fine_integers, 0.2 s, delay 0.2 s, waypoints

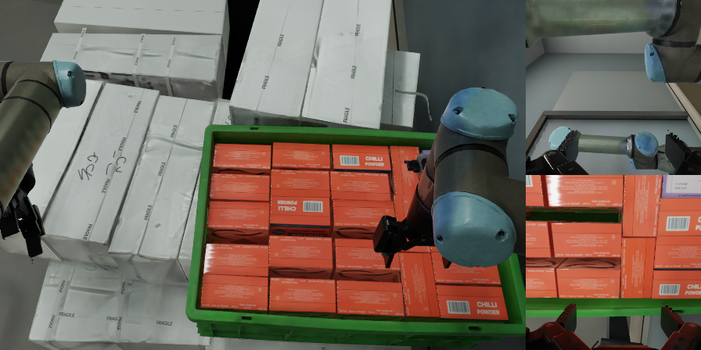R 413 -214 325, -21 -5 -98, 18 -98 1, 87. L 304 396 342, -81 -59 0, 0 0 -100, 88. Camera 113 -30 1061, 48 10 -87, 21 -98 0
41278,-21371,32460,30789,2716,-3312,8742,30414,39595,34205,-8475,-16546,16537,8760

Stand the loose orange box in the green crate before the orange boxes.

40519,-20261,34876,30778,2721,-3284,8760,30421,39552,34186,-8435,-16490,16546,8760
